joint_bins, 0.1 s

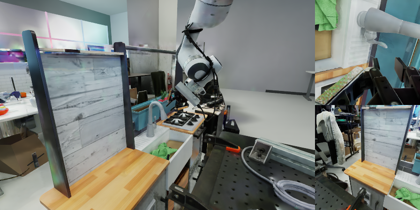R joints -16 55 -20 -94 106 145 -41, 644 -380 299, 68 4 -73, 71 22 67, 28. Camera 243 366 549, 53 -81 -27, -84 -55 0

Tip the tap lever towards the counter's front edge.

129 131 128 132 128 128 130 85
